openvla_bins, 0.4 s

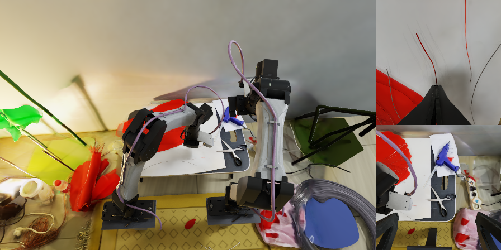R 205 -57 735, -3 10 99, 100 -6 4, 90. L 17 97 960, -1 58 81, -12 81 -58, 0. Camera 902, -2 -56 -83

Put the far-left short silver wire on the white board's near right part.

128 128 128 128 128 128 255 148 146 128 129 127 126 0
